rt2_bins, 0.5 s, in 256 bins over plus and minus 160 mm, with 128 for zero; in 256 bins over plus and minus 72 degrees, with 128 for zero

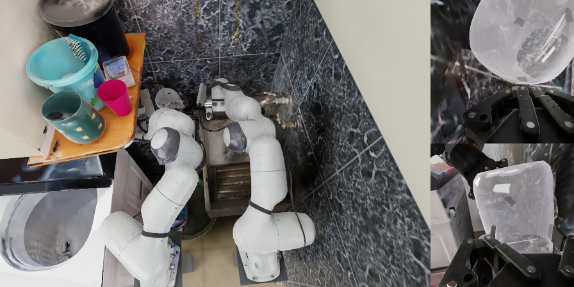R 746 115 276, 18 97 -16, 98 -19 -4, 80. L 756 224 280, 61 -50 -61, -77 -19 -61, 1. Camera -83 -37 1313, 47 -3 -88, -9 -100 -1

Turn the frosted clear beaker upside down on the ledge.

0 129 128 112 130 135 127 26 127 129 118 128 128 128 255
